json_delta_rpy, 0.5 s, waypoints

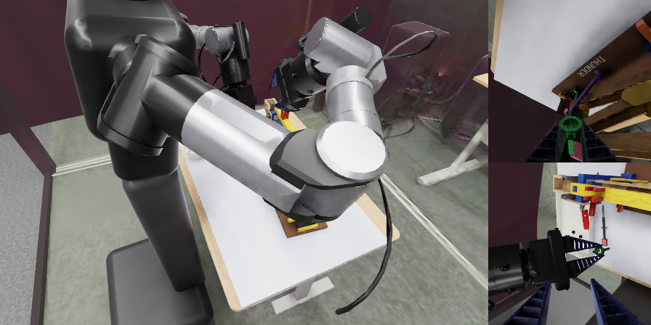R 307 -33 393, 0 70 -71, 0 -71 -70, 43. L 261 38 232, 0 -46 -89, 83 49 -26, 21. Camera -19 -605 821, 26 64 -72, 92 -38 0

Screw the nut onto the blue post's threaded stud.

{"right": {"position": {"x": -0.1, "y": 0.0, "z": 0.2}, "grip": 0.42}, "left": {"position": {"x": 30.8, "y": -18.3, "z": 77.6}, "rotation": {"roll": -11.3, "pitch": -7.4, "yaw": -8.2}, "grip": 0.00}}
